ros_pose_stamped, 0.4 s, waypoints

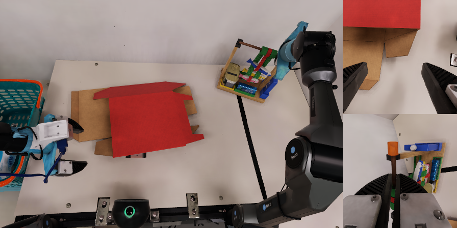R 474 -440 245, 61 -32 -73, -67 27 -69, 7. L 221 200 89, 16 -59 -79, -98 -19 -5, 92. Camera 2 -1 711, 47 -12 -88, -5 -99 10
right_pose: {position: {x: 0.4743, y: -0.4396, z: 0.2448}, orientation: {x: -0.507, y: 0.778, z: -0.324, w: 0.178}}
right_gripper: {position: 0.0069}
left_pose: {position: {x: 0.2208, y: 0.1996, z: 0.0892}, orientation: {x: 0.727, y: -0.607, z: 0.262, w: 0.186}}
left_gripper: {position: 0.0919}

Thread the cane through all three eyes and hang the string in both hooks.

right_pose: {position: {x: 0.4770, y: -0.4399, z: 0.2391}, orientation: {x: -0.506, y: 0.779, z: -0.325, w: 0.179}}
right_gripper: {position: 0.0000}
left_pose: {position: {x: 0.2203, y: 0.1997, z: 0.0890}, orientation: {x: 0.729, y: -0.605, z: 0.263, w: 0.183}}
left_gripper: {position: 0.0922}
